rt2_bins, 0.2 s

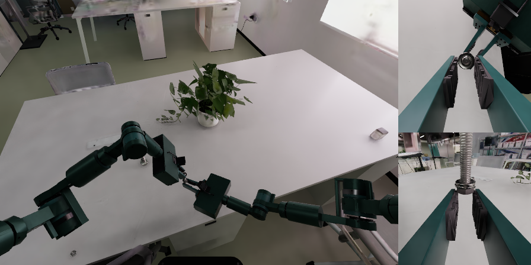R 424 55 121, 47 87 -15, 88 -48 -1, 16. L 428 73 198, 7 -39 -92, -98 -18 0, 19. Base. Camera 59 2 853, 66 0 -75, 0 -100 0

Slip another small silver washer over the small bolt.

0 128 128 128 128 128 128 255 128 127 124 129 128 128 211 128 128 128
